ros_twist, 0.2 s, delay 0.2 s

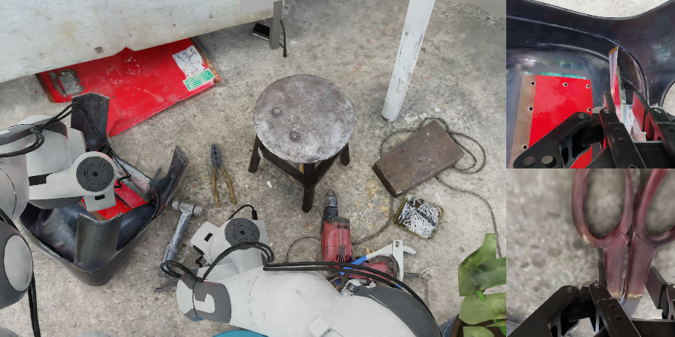R 312 121 16, -7 19 -98, -93 -37 0, 42. L 490 497 110, 34 43 -84, 92 -32 21, 24. Camera 82 -26 1226, 41 9 -91, 22 -97 0

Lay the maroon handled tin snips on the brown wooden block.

right_twist: {linear: {x: 0.000, y: 0.000, z: 0.000}, angular: {x: 0.00, y: 0.00, z: 0.00}}
right_gripper: {position: 0.002}
left_twist: {linear: {x: 0.000, y: 0.000, z: 0.000}, angular: {x: 0.00, y: 0.00, z: 0.00}}
left_gripper: {position: 0.024}
